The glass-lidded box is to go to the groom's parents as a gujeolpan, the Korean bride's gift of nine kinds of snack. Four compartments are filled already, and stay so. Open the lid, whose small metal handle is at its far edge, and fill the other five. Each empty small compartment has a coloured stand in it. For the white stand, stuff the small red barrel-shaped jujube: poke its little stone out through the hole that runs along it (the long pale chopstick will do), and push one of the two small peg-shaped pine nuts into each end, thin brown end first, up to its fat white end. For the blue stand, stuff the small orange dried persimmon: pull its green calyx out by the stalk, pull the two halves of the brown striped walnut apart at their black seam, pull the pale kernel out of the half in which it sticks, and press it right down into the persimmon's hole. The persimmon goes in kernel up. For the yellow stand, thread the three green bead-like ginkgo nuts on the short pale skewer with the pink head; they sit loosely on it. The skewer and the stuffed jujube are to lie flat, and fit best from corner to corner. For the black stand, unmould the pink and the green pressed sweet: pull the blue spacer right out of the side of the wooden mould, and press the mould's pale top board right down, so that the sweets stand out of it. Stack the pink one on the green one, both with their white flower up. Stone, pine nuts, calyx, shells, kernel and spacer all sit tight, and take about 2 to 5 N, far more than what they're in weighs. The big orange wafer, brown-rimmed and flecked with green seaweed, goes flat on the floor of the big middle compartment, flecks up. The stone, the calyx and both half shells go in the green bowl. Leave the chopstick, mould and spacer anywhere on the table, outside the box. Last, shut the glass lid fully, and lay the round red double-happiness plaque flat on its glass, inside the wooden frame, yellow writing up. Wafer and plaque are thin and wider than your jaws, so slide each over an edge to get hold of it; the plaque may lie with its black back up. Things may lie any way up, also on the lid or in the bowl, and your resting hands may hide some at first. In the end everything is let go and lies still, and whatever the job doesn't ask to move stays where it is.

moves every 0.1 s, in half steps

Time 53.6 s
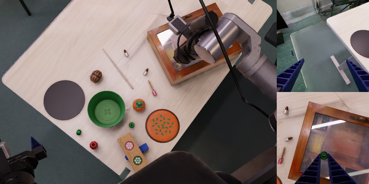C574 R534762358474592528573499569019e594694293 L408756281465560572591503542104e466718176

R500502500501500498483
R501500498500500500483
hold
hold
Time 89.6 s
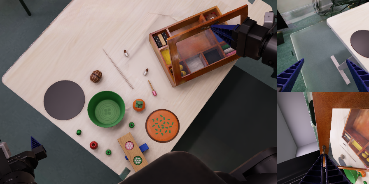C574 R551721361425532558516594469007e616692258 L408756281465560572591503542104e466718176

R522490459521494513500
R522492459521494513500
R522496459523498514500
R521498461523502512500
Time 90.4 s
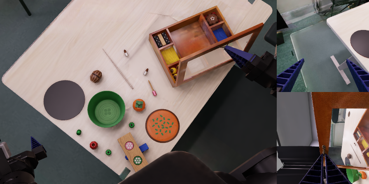C574 R559718344422496562498600505007e602705241 L408756281465560572591503542104e466718176

R516508478513504506500
R512510483511506506500
R515510480513506506500
R516510478510504508500
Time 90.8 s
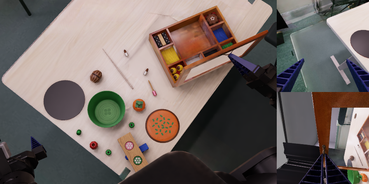C574 R562718339424485563493599515007e597708239 L408756281465560572591503542104e466718176

R510510489505504504500
R509510492505504504500
R509510492506504502500e507494498
R509510492505502504500e511492497
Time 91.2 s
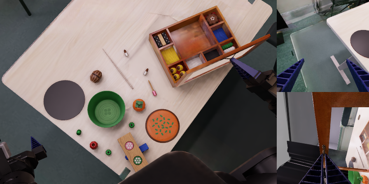C574 R563719336426479564490597521007e596709238 L408756281465560572591503542104e466718176

R509510490503502503500
R509510492504502501500
R509510492504504501500
R508508494503504503500
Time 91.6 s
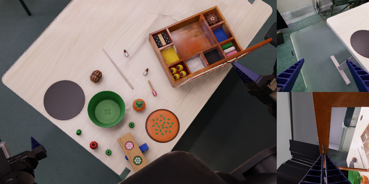C574 R564719334427475563489596525007e596708238 L408756281465560572591503542104e466718176

R504508499
R503506503e510494501
R503506503e511494499
R503506503
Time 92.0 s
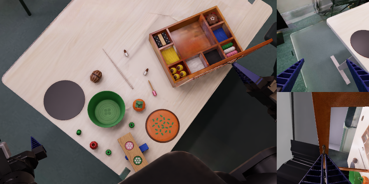C574 R564720334428473563487596526007e597708238 L408756281465560572591503542104e466718176

R503506503
R503506503
R503506503
R503506503
R503506503
R503506503
R503506503
R503506503
R503506503
R513506487497500497514
R522504471497500497512
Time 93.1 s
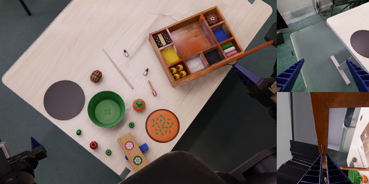C574 R565720333427474564488596525011e597708238 L408756281465560572591503542104e466718176

R528504454497498497523
R526504447497496497516
R528522446497498497510
R528536448496498499500
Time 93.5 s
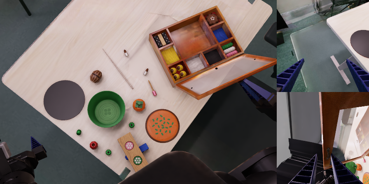C574 R570723323425478563490597523034e599705232 L408756281465560572591503542104e466718176

R526546452494498498500e521484499
R525550456493498496500e525484506
R515532473494498498500
R511532478489498496500
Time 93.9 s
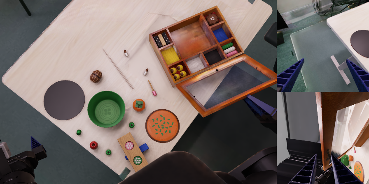C574 R575733314424482563492598518035e603703232 L408756281465560572591503542104e466718176

R513542475484496492500
R515554473475496487500
R511550480471496486500
R507548485470496484500
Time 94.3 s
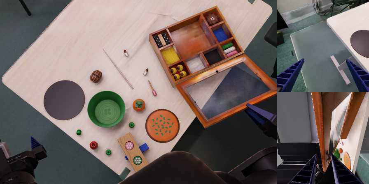C574 R577744309422501563500600499035e606699230 L408756281465560572591503542104e466718176

R506548487470496484500e525470483
R503550491469498486500
R500552494467498485500
R499544497475496487500
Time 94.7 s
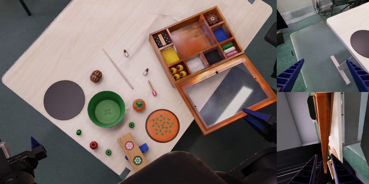C574 R578755307423524559512596476035e610695228 L408756281465560572591503542104e466718176

R497532501482496492500
R497530503485498493500
R496530505487498494500
R496528505487498494500
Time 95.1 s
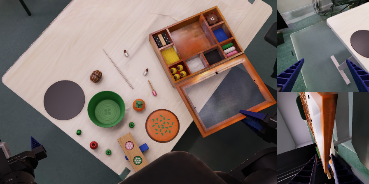C574 R578761307424534555517593466035e611694230 L408756281465560572591503542104e466718176

R499528504487498494500
R511508493494498498500
R523492487
R528488486
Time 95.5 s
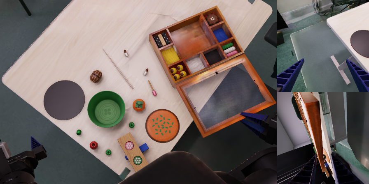C574 R580764305424538552518590462035e613693231 L408756281465560572591503542104e466718176

R519490494
R515492494
R515490494
R515492494
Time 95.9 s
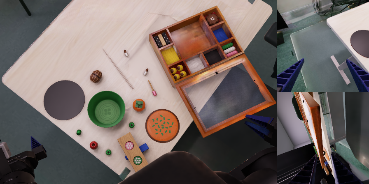C574 R584762303424538552519590461035e613691230 L408756281465560572591503542104e466718176

R511492497
R511492497
R511492497
R511494497
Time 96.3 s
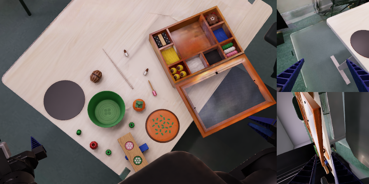C574 R586761302424538552519590461035e614691230 L408756281465560572591503542104e466718176

R509494499
R506496500
R504496501
R501496503
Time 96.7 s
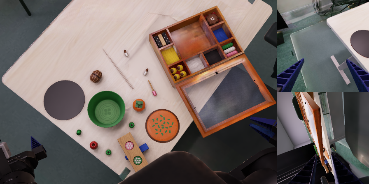C574 R586761301424538552519590461035e614690230 L408756281465560572591503542104e466718176

R501496503
R501496504
R501496504
R499498504
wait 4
R504474499 L520494504508494482500
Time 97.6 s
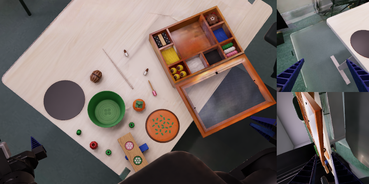C574 R586761302424538552519590462035e614690230 L408756281465560572591503542104e466718176

R507448498 L538488506516490465500
R499426497506494496500 L554480507523484451500e499496483
R484416497511488493500 L563478506524480440500e497494476
R448440504527472483521 L569478508521484437500
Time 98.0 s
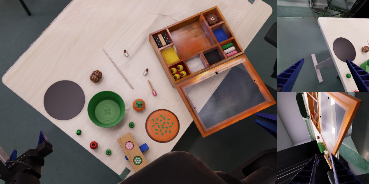C574 R584746302422538550525592469039e617682224 L421752283480559579577460549104e467718174

R419470509537460476521 L569480508519484437500
R403484512542456476512 L566478509515482435500
R403490512542456474500 L566480509511482434500e499498491
R401498512542456476500 L566476511507482433500e487498487
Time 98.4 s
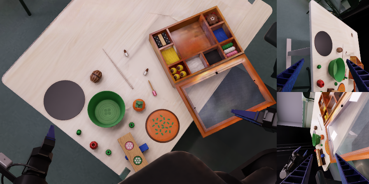C574 R566744305416541537546589507055e617683225 L435747286498555583541425551104e471718174

R401502512544456476500e493528527 L569480508505486434500
R401510512544456476500e494530532 L572478511501486433500
R403512514544456476500 L568480510497484432500e503500503
R403518512542456476500 L568476512497486432500e492500499
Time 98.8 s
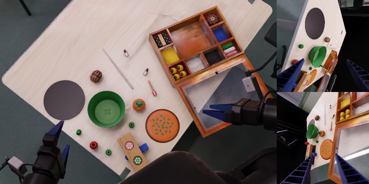C574 R547746307415547523552570548055e617688233 L450743288515552584493416553104e472718175

R402524510542456476500 L568478510495490433500
R400530509542456476500 L570480511488490433500
R402534510542456476500 L568478512487488432500e500502513
R402540510541456478500 L568476512484490434500e490502505
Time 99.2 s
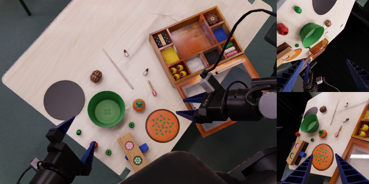C574 R530753310419557515545545577055e616693245 L462739289531547583454431556104e473719177

R402544510541456478500 L568482510480494434500
R404552510542456476500 L570478512477494436500
R405558508542456476500 L570478512475494435500e501502515
R422552506532464481500 L562480510478496444500e488502504
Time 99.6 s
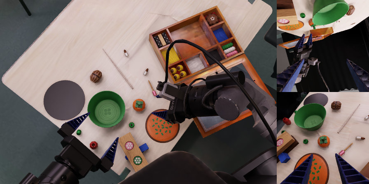C574 R510764313427568509520509598055e606702260 L478734292550540577424476561104e474719181

R438544503523474487500 L551488506481498456500
R470526501511486491500 L528492505491498476500
R489510496 L509496503498500493500e494500498
R502504501 Le489500494
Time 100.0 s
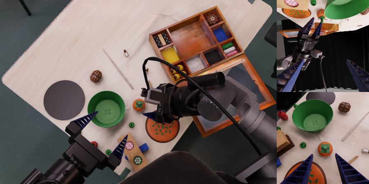C574 R504768313430571508511500599055e601705265 L483733292555537575421492561104e473719181

R503504499
R503504499
R503504499
hold
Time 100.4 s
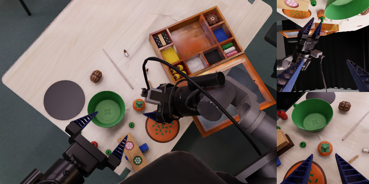C574 R504769313430571508511500599055e601705265 L483733292555537575421492561104e472719181

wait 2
R493510502
R485516506
R483516507
R487512506
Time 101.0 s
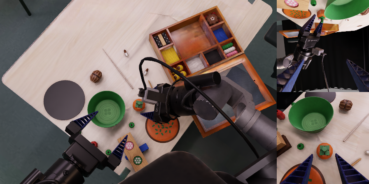C574 R502771314430571507511501599055e598706266 L483733292555537575422492561104e472719181

R490510505
R491508503
R491508503
R489508503
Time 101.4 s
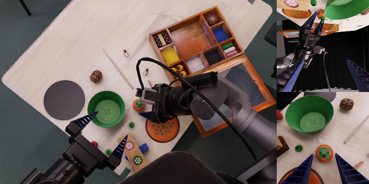C574 R500773314430571507511501599055e596707266 L483733292555537575422492561104e472719181

R489508503
R493506502
R497502501501500503460
R497500501501500503460
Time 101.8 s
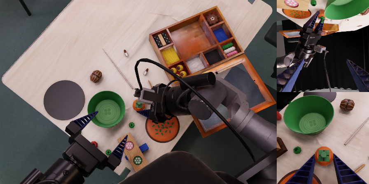C574 R499774315429570508511500599042e595708267 L483733292555537575422492561104e472719181

R500500500500502500460
R500500500500502500460
R500500500500500500460
R500500500500500500460
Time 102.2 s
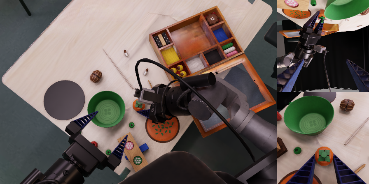C574 R499774315429570508511500599041e595708266 L483733292555537575422492561104e472719181

hold
hold
hold
hold
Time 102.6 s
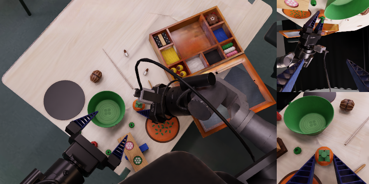C574 R499774315429570508512500599041e596708266 L483733292555537575422492561104e472719181

R504474501 L497526495500500500460
R506448500 L492550491500500500460
R499410491499494508490 L487564487498500499460e471496474
R492390480495486515490 L485562489498498499460e458496474
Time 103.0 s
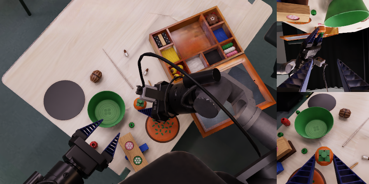C574 R500765313429570506510502599041e598706267 L481740292555536576421491561060e470719179

R458408448491482522490 L492540491497500501465
R427436421489480526490 L501514496498500499480
R408482402488482523490 L500500500500500500494
R402514407491484520490 Le459494484
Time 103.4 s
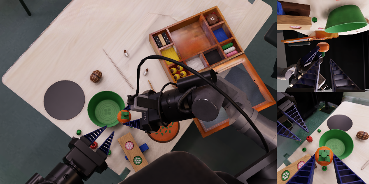C574 R485753298418556490495510599041e596707266 L480744291555537575421492561025e467718177

R420530423492490512490 Le447492481
R442528445494494506490 L503504497
R471514474497496503490e485506499
R490502491e500498506 Le479496493
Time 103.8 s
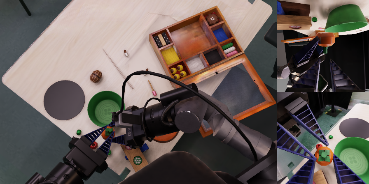C574 R476757288416552485490513599041e589711264 L481745291555537575422491561025e462718175

R497498501 Le477496492
R496498499
R496498499
R499498497
